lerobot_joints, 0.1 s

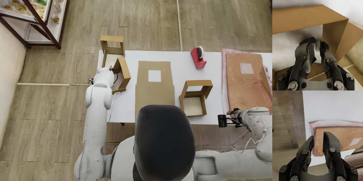R joints -88 67 42 -121 -59 -14 -23, 262 -502 220, 24 2 -97, 97 8 25, 19. L joints -20 -94 95 -62 157 17 2, 591 264 44, 38 5 -92, 88 30 38, 8. Camera 56 58 1252, 33 0 -94, 0 -100 0
{"right_j1.pos": -87.7, "right_j2.pos": 67.0, "right_j3.pos": 41.9, "right_j4.pos": -120.9, "right_j5.pos": -59.0, "right_j6.pos": -14.5, "right_j7.pos": -23.2, "right_grip.pos": 16, "left_j1.pos": -19.7, "left_j2.pos": -93.6, "left_j3.pos": 95.5, "left_j4.pos": -62.0, "left_j5.pos": 157.4, "left_j6.pos": 16.5, "left_j7.pos": 2.0, "left_grip.pos": 7}

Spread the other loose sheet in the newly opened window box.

{"right_j1.pos": -87.7, "right_j2.pos": 67.0, "right_j3.pos": 41.9, "right_j4.pos": -120.9, "right_j5.pos": -59.0, "right_j6.pos": -14.5, "right_j7.pos": -23.2, "right_grip.pos": 16, "left_j1.pos": -18.5, "left_j2.pos": -93.8, "left_j3.pos": 96.0, "left_j4.pos": -61.3, "left_j5.pos": 157.3, "left_j6.pos": 15.6, "left_j7.pos": 1.7, "left_grip.pos": 4}
